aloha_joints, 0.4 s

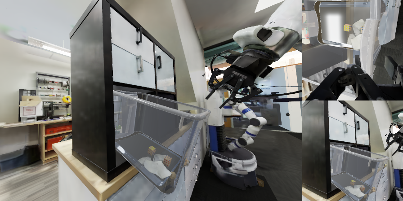R joints 4 -46 0 -164 -10 160 -77, 450 27 242, 67 -1 -74, -74 3 -67, 46. Camera 442 428 243, 57 -82 4, -82 -57 -6
[0.065, -0.807, 0.000, -2.865, -0.168, 2.794, -1.347, 0.52]

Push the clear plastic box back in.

[0.063, -0.804, 0.001, -2.868, -0.168, 2.794, -1.347, 0.51]
